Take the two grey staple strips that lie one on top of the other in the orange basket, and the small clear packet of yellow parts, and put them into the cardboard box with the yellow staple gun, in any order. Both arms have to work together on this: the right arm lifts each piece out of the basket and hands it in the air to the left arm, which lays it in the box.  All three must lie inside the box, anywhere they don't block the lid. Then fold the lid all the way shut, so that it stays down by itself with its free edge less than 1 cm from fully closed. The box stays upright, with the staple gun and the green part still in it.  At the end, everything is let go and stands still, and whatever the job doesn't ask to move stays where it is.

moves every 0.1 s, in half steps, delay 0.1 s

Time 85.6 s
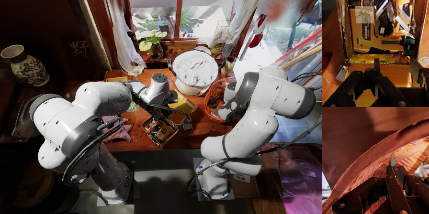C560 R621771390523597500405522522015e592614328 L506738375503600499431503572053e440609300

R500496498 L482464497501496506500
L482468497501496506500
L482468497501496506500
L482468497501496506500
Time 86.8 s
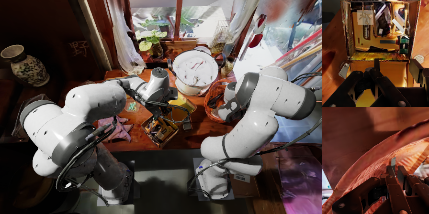C560 R621770389523597500405523522015e592614328 L504730375501600499430501571053e436608295

hold
hold
hold
hold
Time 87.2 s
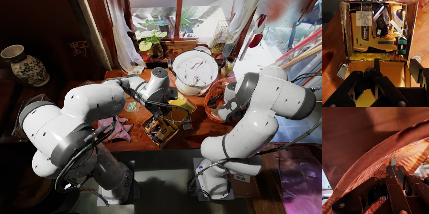C560 R621770389523597500405523522015e592614328 L504730375500600499430500571053e436608295

R502502500
R504506501
R504508501
R504512501
R504516501
R504520501
R502522500502500502500
R500524502
R493522505503500507500
R488520508504500511500
R486520510504500513500
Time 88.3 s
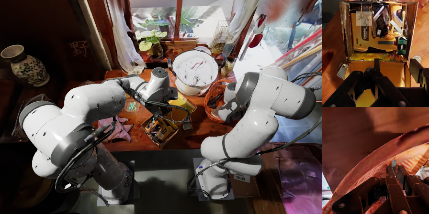C560 R621771389523597499405522522015e592614328 L504730375500600499430500571053e436608295

R484518507504498513500
R487520506504498511500
R489520506505498509500
R491520505503500507500
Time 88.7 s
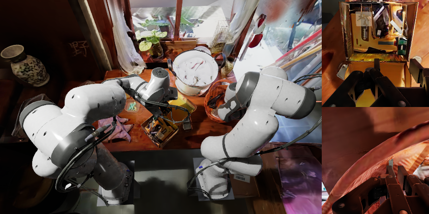C560 R620772389519598500404519522015e593615329 L504730375500600499430500571053e436608295

R491522505503500507500
R491522507503500507500
R493522507503500505500
R493522507
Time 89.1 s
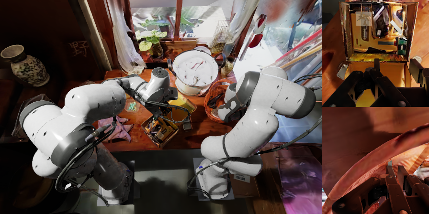C560 R619773389519598500404518522015e593615329 L504730375500600499430500571053e436608295

R495522507
R495522507
R495522507
R495522507
R495522507
R500500500500500500500
hold
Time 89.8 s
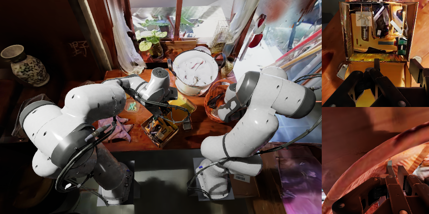C560 R619773389518598501404518522015e593615329 L504730375500600499430500571053e436608295

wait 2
R500496500
R500492500
R500492500
R500492500
R504492501498500498500
R508492499499500494500
R512492502499500492500
R516492503498500489500
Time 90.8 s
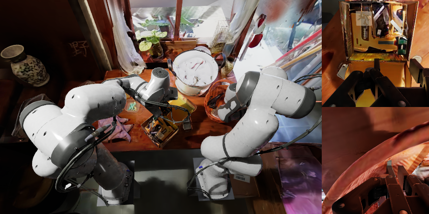C560 R619773389519598501404518521015e593615329 L504730375500600499430500571053e436608295

R516492503500502490500
R513492504499502492500
R511492506501502494500
R509494506501502494500
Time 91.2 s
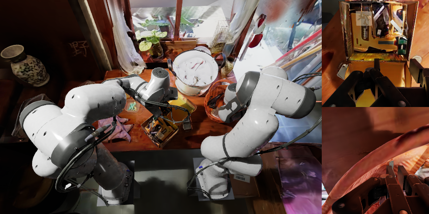C560 R620772389521598500404520521015e593615329 L504730375500600499430500571053e436608295

R509496506501502494500
R509498506
R507502505
R505504505
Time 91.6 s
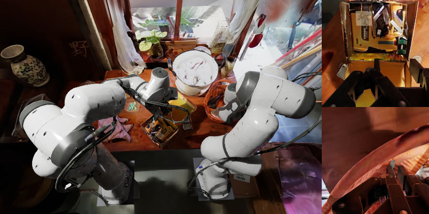C560 R621772389522598500405521521015e593615329 L504730375500600499430500571053e436608295

R505506505
R503510505
R503512505
R503514507
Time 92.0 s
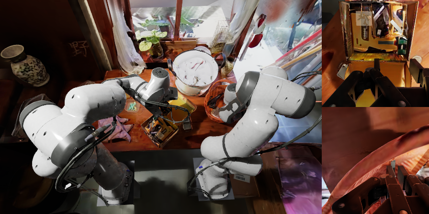C560 R621772389523597501405522521015e593615330 L504730375500600499430500571053e436608295

R503516507
R503518507
R503518507
R503518509
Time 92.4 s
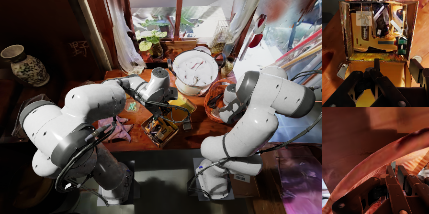C560 R621773389523597500405523521015e593615330 L504730375500600499430500571053e436608295

R503516509
R503514509
R503512507
R501512506
